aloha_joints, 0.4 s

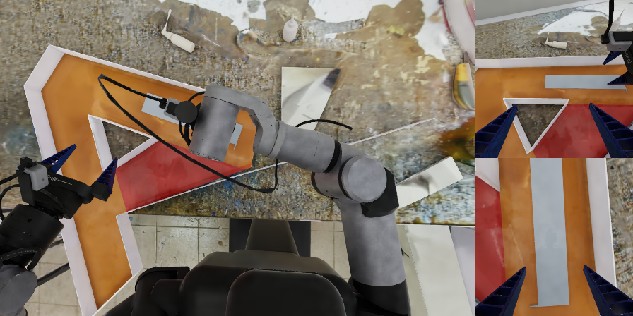R joints -103 -13 54 -66 -79 86 -85, 403 166 67, 15 34 -93, 94 -35 2, 83. L joints 60 67 93 -130 118 60 98, 306 391 226, 78 -23 -58, -28 -96 -1, 103. Camera 302 -1 782, 0 11 -99, 1 -99 -11
[1.043, 1.165, 1.619, -2.270, 2.061, 1.043, 1.718, 1.00, -1.794, -0.230, 0.944, -1.149, -1.387, 1.500, -1.484, 0.80]

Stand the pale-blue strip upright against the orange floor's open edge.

[1.040, 1.160, 1.618, -2.260, 2.068, 1.050, 1.729, 1.00, -1.799, -0.182, 0.956, -1.064, -1.391, 1.489, -1.533, 0.79]
